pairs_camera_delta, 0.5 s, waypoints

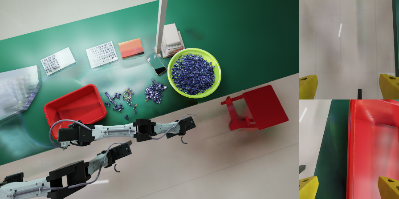R -406 186 784, -57 16 80, -45 -88 -15, 68. L -629 424 662, -45 43 79, -30 -90 32, 69. Camera 956, 0 -21 -98

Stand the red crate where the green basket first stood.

R: position x=+0 y=-4 z=-24 rotation rx=+0.0 ry=-2.6 rz=+1.1 grip=+1 | L: position x=+0 y=+0 z=+0 rotation rx=+0.2 ry=+0.2 rz=-0.1 grip=-1
